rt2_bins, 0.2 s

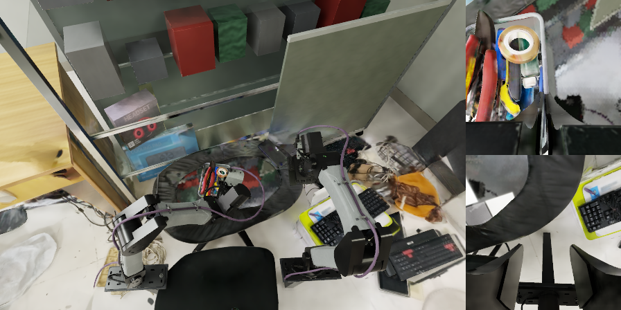R 274 -287 558, 40 2 -92, 5 -100 0, 56. L 304 -19 469, 87 -10 -48, -22 -96 -19, 3. Camera -150 -11 1383, 56 -4 -83, -5 -100 1

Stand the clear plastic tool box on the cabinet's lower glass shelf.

0 128 128 128 128 128 128 94 128 128 128 128 128 128 255
